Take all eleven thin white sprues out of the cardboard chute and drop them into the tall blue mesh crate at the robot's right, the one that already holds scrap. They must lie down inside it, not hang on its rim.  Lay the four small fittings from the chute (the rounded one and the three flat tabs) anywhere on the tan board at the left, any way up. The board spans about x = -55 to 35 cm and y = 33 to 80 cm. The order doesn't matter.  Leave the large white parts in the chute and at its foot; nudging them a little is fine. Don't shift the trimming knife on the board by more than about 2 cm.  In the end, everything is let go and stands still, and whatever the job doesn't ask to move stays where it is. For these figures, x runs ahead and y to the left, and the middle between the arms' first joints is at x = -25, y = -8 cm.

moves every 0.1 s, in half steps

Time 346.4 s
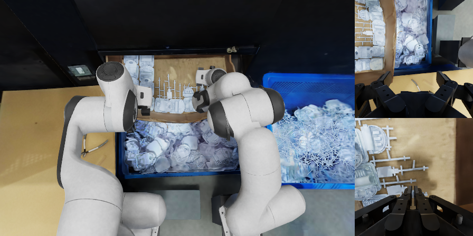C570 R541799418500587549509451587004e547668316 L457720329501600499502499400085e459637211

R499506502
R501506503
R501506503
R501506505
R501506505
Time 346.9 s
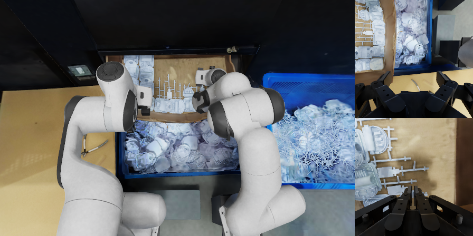C570 R541799417500587549508452587004e547668316 L457720329501600499502499400085e459637211

R502506504
R502506504
R501506505
R501506505
R501506505
R500504504
R500504504
R499502506
R499500506
R500500504
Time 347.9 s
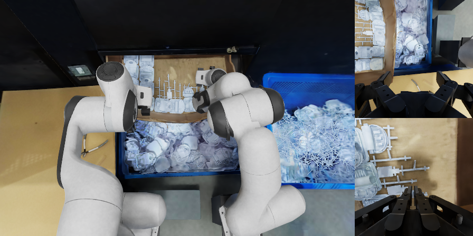C570 R541800418500587549508452587004e547668316 L457720329501600499502499400085e459637211

hold
hold
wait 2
R499486478497498501496
R498472460493496500496
R500444421485494498496
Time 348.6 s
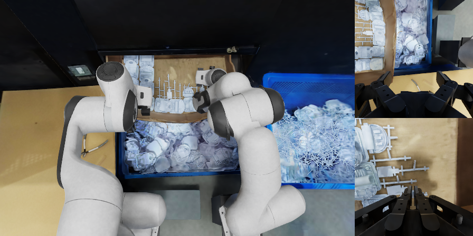C570 R541800418500587549507452587004e548668316 L457720329501600499502499400085e459637211

R502416383479490497496
R509390352473490498496
R515370330472488497496
R530364323470490499496
R545364322470492499496
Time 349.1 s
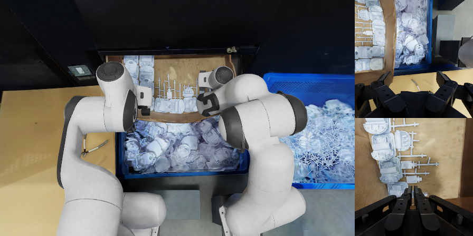C570 R544785399500593536502464593004e554649301 L457720329501600499502499400085e459637211

R565368332474498501496
R578374341477502503496
R591380354481506505496
R599388361483508506496
R608400373482508508496
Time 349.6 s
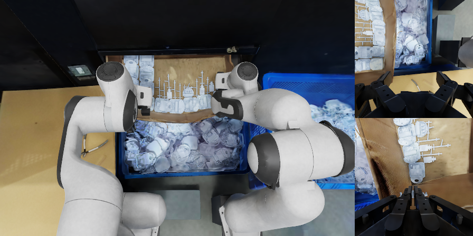C570 R559766380501597525507475597004e565633278 L457720329501600499502499400085e459637211

R615412384483510509496
R629432404486518508496
R645452421489526507495
R659478439491530507495
R655496457492530505495
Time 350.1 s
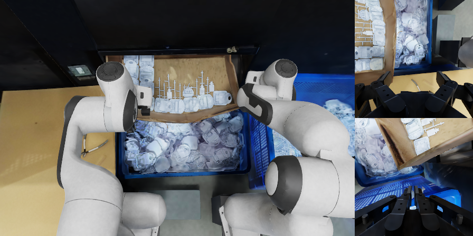C570 R589753368503598518525482595005e572629261 L457720329501600499502499400085e459637211

R646510473494528503495
R640516487494528503495
R639524501494526503495
R642530507492526502495
R627532513492524505495
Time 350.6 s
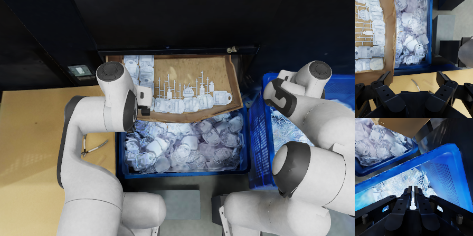C570 R619754366508598516544482588005e576630265 L457720329501600499502499400085e459637211

R611532512492522505495
R579526512494516506495
R552522510496510507495
R519516507496504507515
R499510502498500508515
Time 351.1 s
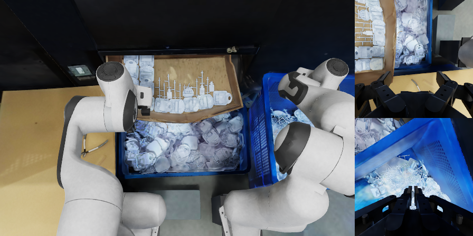C570 R636757368510599513554484583010e579633275 L457720329501600499502499400085e459637211

R487506499498498508515
R483504497499496509505
R481504496499496509500
R481506496499496509500
R484504495499496506500
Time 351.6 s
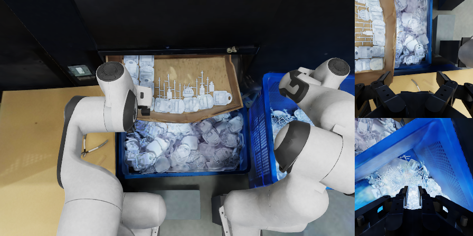C570 R635757368508599512554485583020e579633276 L457720329501600499502499400085e459637211

R488502497
R491500499
R492500502
R494500503
R495500501
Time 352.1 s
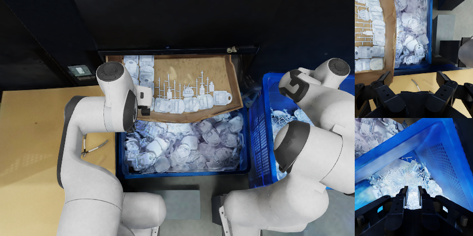C570 R634758368507599512553486584020e579633276 L457720329501600499502499400085e459637211

hold
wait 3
R474496496500496500500
R447494494500490500500
R399488489503480499500
R362480481503472499500
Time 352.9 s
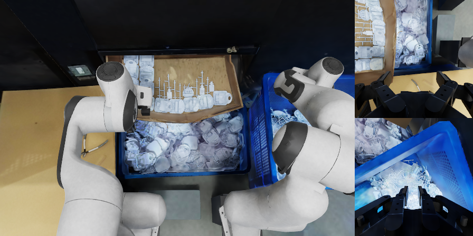C570 R626759369505599512548487587020e578633275 L457720329501600499502499400085e459637211

R337470473505466499500
R327464467508464498500
R326462464508464498500
R328464465509464496500
R331476475509462496500
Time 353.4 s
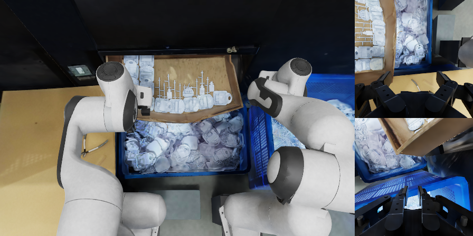C570 R593755367500599513526487596020e572630264 L457720329501600499502499400085e459637211

R334488483509460496500
R342512504512464495500
R349534520513470494500
R362560541515476495500
R374584560514478496500
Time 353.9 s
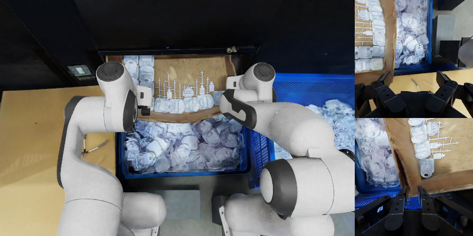C570 R563757369497598520503480598020e568630264 L457720329501600499502499400085e459637211

R390608579514480496500
R402624595513482498500
R415634612513486501500
R425638623514490504500
R443642631514496508500
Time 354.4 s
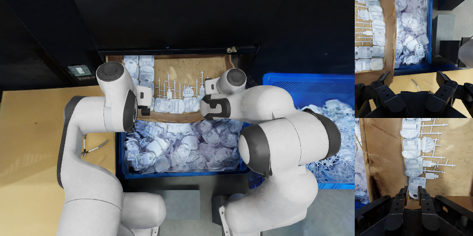C570 R545777383495596527492473596020e561639288 L457720329501600499502499400085e459637211

R459644636513502513500
R480634632514506515500
R495624627514508515500
R501604612513508513500
R499586599513506513500
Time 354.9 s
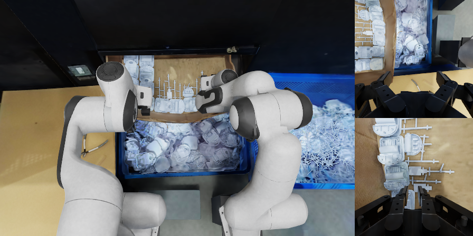C570 R542800402490594532498467594020e562659312 L457720329501600499502499400085e459637211

R493562579512504512500
R490544564511502509500
R494524545509500505500
R495510532507498504500
R497500521507498504500
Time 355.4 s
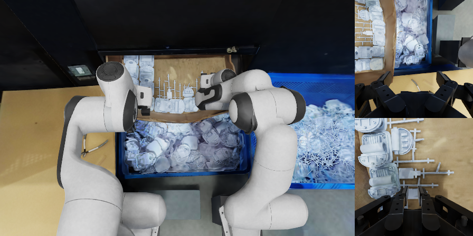C570 R541808409487593535502465594020e564668319 L457720329501600499502499400085e459637211

R497498517505498503500
R499498513506498501500
R499498513506498501500
R500500512506498501500
R500502507
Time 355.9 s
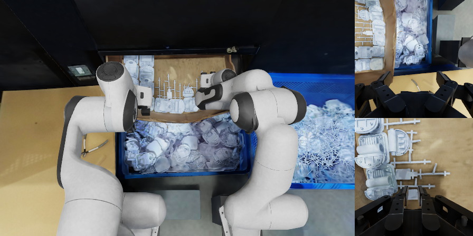C570 R541807410486592537502463593020e564669319 L457720329501600499502499400085e459637211

R501504505
hold
hold
hold
R497498498
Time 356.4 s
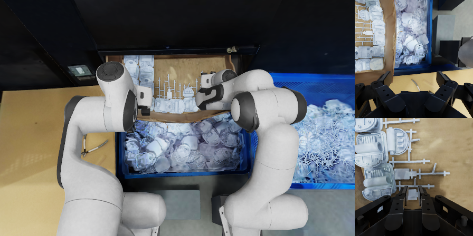C570 R541808411486592538501462593020e565670320 L457720329501600499502499400085e459637211

hold
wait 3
R492504502
R482510508
R477522515498498499500
R475532522
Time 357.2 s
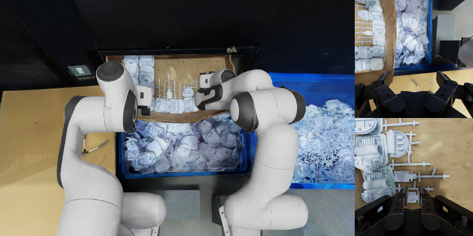C570 R539808412485591538500462592020e565671320 L457720329501600499502499400085e459637211

R480538526
R489542526
R497536521
R501528517
R504520514
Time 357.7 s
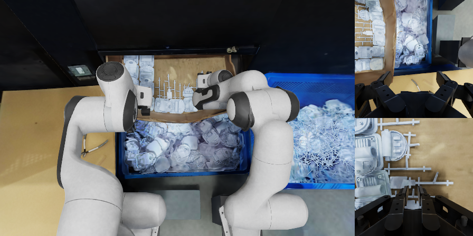C570 R536814415484591538500462592020e564676323 L457720329501600499502499400085e459637211

R503512511
R502508508
R501506505
R502504504
R502504501
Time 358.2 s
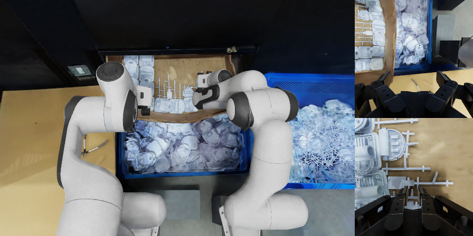C570 R537815416484591538500461592020e563678324 L457720329501600499502499400085e459637211

R502504501
hold
R500502500498502499480
R500500500500502500480
R500500500500502500482
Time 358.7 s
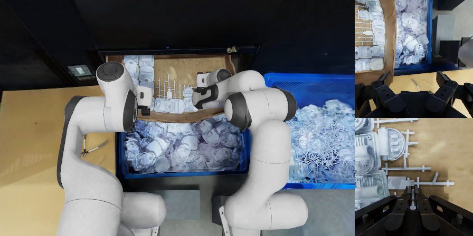C570 R537815416486592537500462593004e562678323 L457720329501600499502499400085e459637211

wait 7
R503490495
R503480488
R503460476
R503440467
R502426457
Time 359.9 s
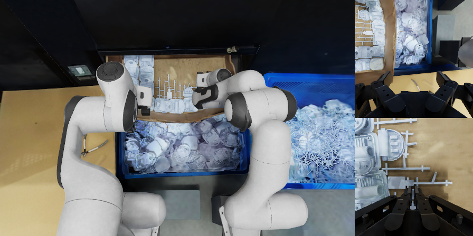C570 R537813416486592537501462593004e562676323 L457720329501600499502499400085e459637211

R503418448
R502432453
R504450458
R502468466
R501480470
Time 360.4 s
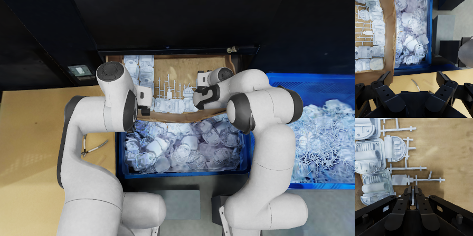C570 R537806413486592538501462592004e562669319 L457720329501600499502499400085e459637211

R501484475
R501482479
R501482482
R500482488
R500488493
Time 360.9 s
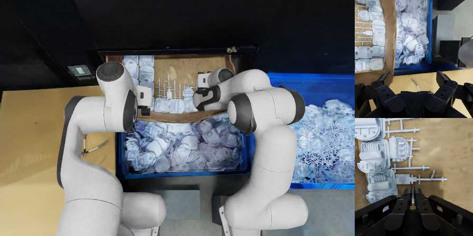C570 R537804410486592537500463593004e562667318 L457720329501600499502499400085e459637211

R499494497
hold
R498504503
R500506504
R500506504
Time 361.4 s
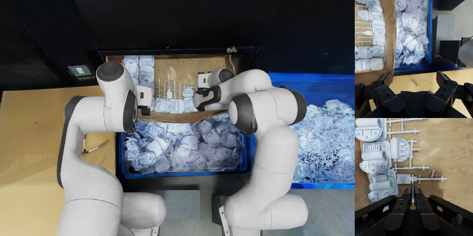C570 R537803409486592537501463593004e563665317 L457720329501600499502499400085e459637211

R500506504
R498506503
R498506503
R498506503
R498506503
R500506504
R500506504
R500506504
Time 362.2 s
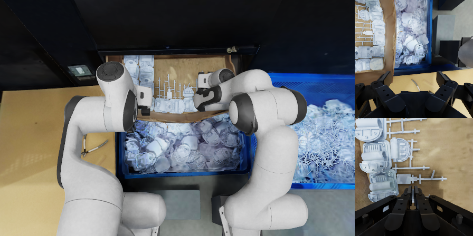C570 R537803409486592537501463593004e563666317 L457720329501600499502499400085e459637211

R499504506
R499502506
R499500506
R500498504
hold
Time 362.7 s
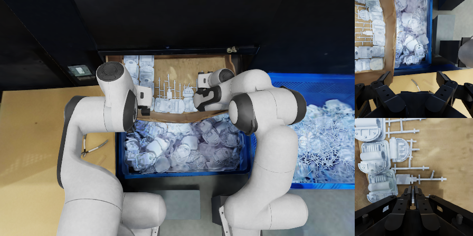C570 R537804410486592537501462593004e563666317 L457720329501600499502499400085e459637211

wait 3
R500484481497498498496
R501466463496496495496
R504434430491492492496
R507402397487492490496
R517372369482490487496
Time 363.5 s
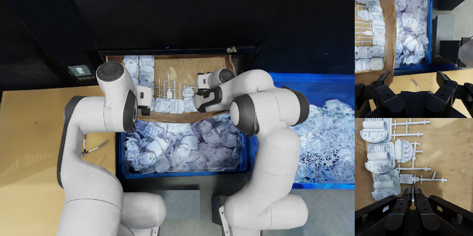C570 R537799405486593535496464593004e563661313 L457720329501600499502499400085e459637211

R528352351481490484496
R548346345480496486496
R564350345482502487496
R586360351483512490496
R602370358485520491496
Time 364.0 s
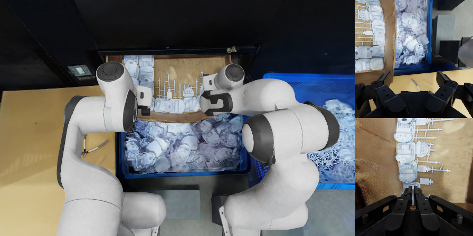C570 R545775386493596526492473596004e565640290 L457720329501600499502499400085e459637211

R617380369485524494496
R622386380484526495496
R631400392486526496496
R639412403488524497496
R647434420491530499496
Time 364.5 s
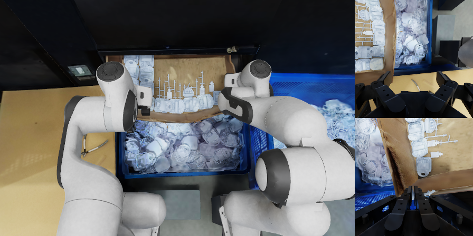C570 R567757372500598519504481598005e568630266 L457720329501600499502499400085e459637211

R656452432492538502496
R683480441492544502495
R702502450491548504495
R687514467494544503496
R664518483495538504496
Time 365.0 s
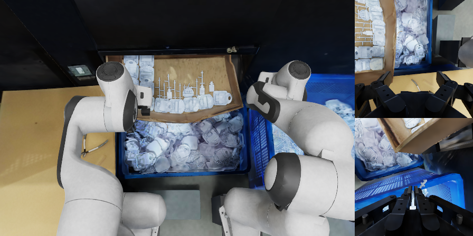C570 R601753366505598517530482594005e572629261 L457720329501600499502499400085e459637211

R649522500494536503496
R645526509494534503496
R633528511492532505496
R619526510492530505496
R590522509494524506496
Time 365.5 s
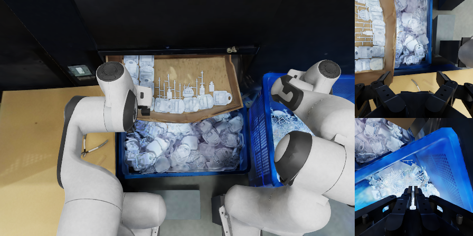C570 R628756367508599514548484586005e578632270 L457720329501600499502499400085e459637211

R563516507497520505496
R529510506497514505515
R506504501499510506515
R492500498498508508515
R489500496498506508505
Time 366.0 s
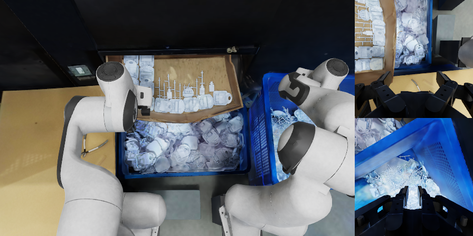C570 R635758369509599513552484584019e581633275 L457720329501600499502499400085e459637211

R487500495498506508500
R487500495499506506500
R489500496500504504500
R492498498
R492498498
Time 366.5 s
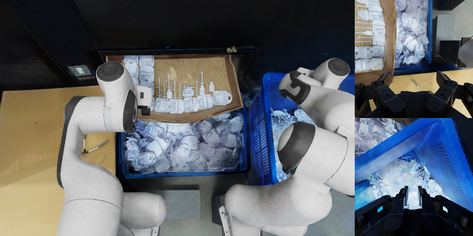C570 R634758368507599512554486583020e581633275 L457720329501600499502499400085e459637211

R494498499
R497496498
R498496499
R499496497
R499496497
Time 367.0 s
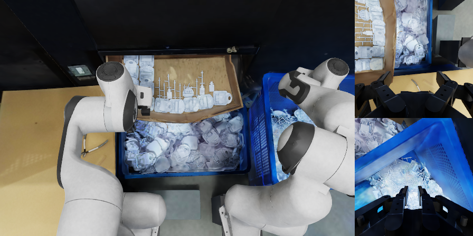C570 R634758368507599512554486583020e581633275 L457720329501600499502499400085e459637211

R499496497
R499496497
R499496497
R499496497
R499496497
R499498497
hold
hold
R498500496
R498500496
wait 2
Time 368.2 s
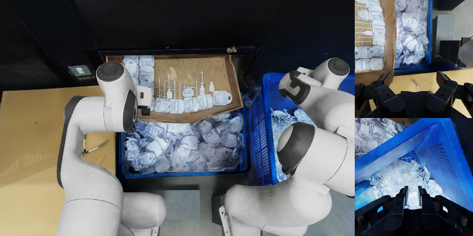C570 R634758368507599512554486583020e580633274 L457720329501600499502499400085e459637211

hold
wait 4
R477500500500496500500
R452498499502490501500
R407494496502480501500
R372488496503472502500
